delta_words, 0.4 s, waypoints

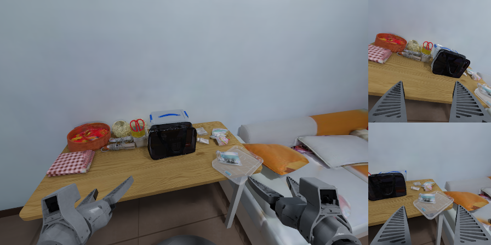R 289 413 337, 2 36 93, 100 -2 -1, 119. L -235 436 328, 0 40 92, 93 -33 14, 119. Base. Head 0 30. Camera 656, 0 50 87, 100 -1 0

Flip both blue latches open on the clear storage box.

R right 0 L right 0 B520497507
